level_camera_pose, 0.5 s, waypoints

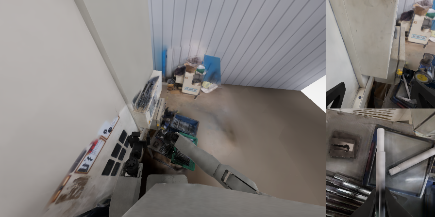R 28 906 307, -35 90 26, 35 -14 93, 12. L -143 599 240, 1 34 94, 100 -1 0, 89. Base. Camera 995, 1 80 60, 100 -1 0
R507727327465590526535486593012 L464650310501534594600499500089 B500500500

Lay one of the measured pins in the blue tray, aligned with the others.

R516707321465585540559487580000
